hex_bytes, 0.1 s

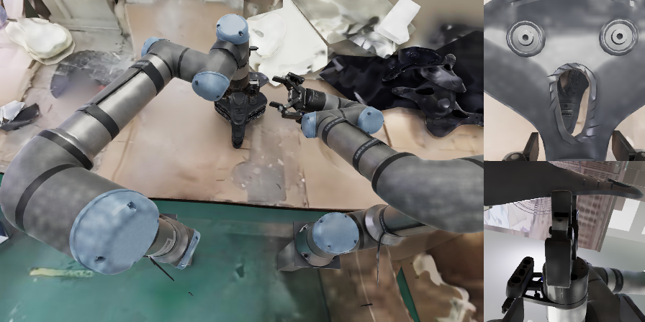R 102 595 556, -96 -28 6, -12 18 -98, 88. L 1 679 589, 5 98 17, 100 -5 1, 71. Camera 959, 2 89 46, 100 -2 0

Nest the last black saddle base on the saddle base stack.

7FB7FE7FC800800800000800800800800800800A7A
